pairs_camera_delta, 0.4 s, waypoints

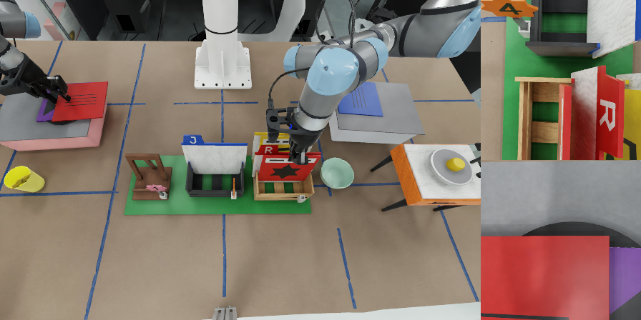R -654 -221 814, 9 41 91, -99 15 3, 48. L 151 -7 654, -4 49 87, -2 -87 49, 6. Camera 801, 4 -42 -91

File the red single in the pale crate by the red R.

R: position x=+1 y=+0 z=-1 rotation rx=-0.2 ry=-0.2 rz=+0.0 grip=+1 | L: position x=+0 y=+18 z=+39 rotation rx=+0.3 ry=+0.2 rz=-0.1 grip=-6
